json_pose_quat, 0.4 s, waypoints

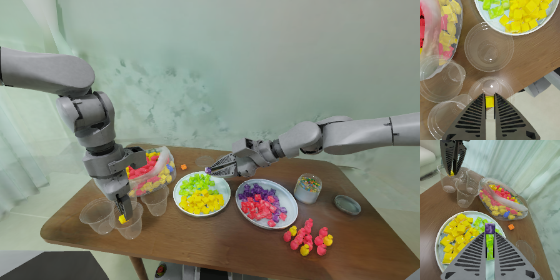R 250 3 131, 28 75 -60, 91 0 42, 15. L 97 274 92, 0 1 -100, -64 -77 -1, 18. Base. Camera -241 26 555, 86 -2 -50, -1 -100 2
{"right": {"position": [0.250, 0.003, 0.131], "rotation": [0.143, -0.566, -0.693, -0.422], "gripper": 0.015}, "left": {"position": [0.097, 0.274, 0.092], "rotation": [0.004, -0.941, 0.339, -0.001], "gripper": 0.018}, "base": [0.000, 0.000, 0.000]}

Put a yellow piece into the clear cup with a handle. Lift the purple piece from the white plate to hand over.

{"right": {"rotation": [0.142, -0.566, -0.693, -0.423], "gripper": 0.013}, "left": {"position": [0.099, 0.271, 0.054], "rotation": [0.005, -0.940, 0.340, -0.004], "gripper": 0.014}}
